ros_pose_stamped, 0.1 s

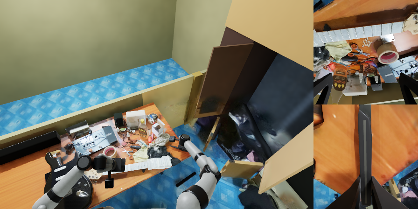R 522 -258 28, -2 1 -100, 93 -36 -2, 13. L 308 187 259, 31 0 -95, 0 100 1, 89. Camera -72 -32 1179, 68 -3 -73, -3 -100 1
right_pose: {position: {x: 0.5223, y: -0.2579, z: 0.0284}, orientation: {x: -0.826, y: -0.564, z: 0.004, w: 0.009}}
right_gripper: {position: 0.0134}
left_pose: {position: {x: 0.3077, y: 0.1874, z: 0.2587}, orientation: {x: 0.001, y: 0.987, z: 0.002, w: 0.159}}
left_gripper: {position: 0.0891}

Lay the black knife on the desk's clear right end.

right_pose: {position: {x: 0.5237, y: -0.2562, z: 0.0226}, orientation: {x: -0.831, y: -0.556, z: 0.003, w: 0.008}}
right_gripper: {position: 0.0000}
